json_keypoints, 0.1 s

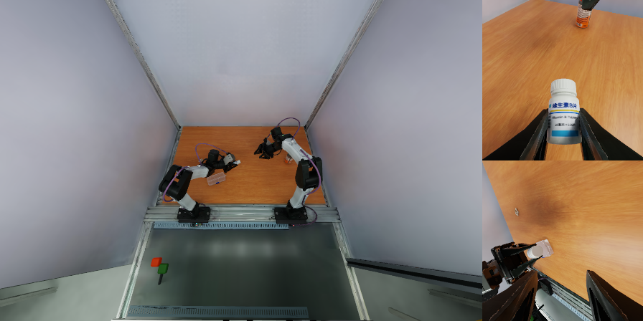R 350 -106 164, 4 67 -74, -18 -72 -67, 47. L 313 50 110, 33 -83 -46, -92 -39 4, 27. Camera -162 6 967, 50 0 -86, 0 -100 0
{"right": {"points": [344.5, -187.1, 252.4, 355.5, -82.1, 186.3, 343.7, -130.1, 141.7]}, "left": {"points": [274.1, 149.0, 164.5, 291.8, 40.7, 110.7, 334.7, 58.6, 108.9]}}

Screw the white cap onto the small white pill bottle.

{"right": {"points": [347.1, -164.7, 247.8, 350.2, -50.1, 199.4, 336.6, -89.9, 148.9]}, "left": {"points": [279.5, 147.8, 162.4, 304.4, 34.0, 132.1, 323.5, 39.9, 131.9]}}
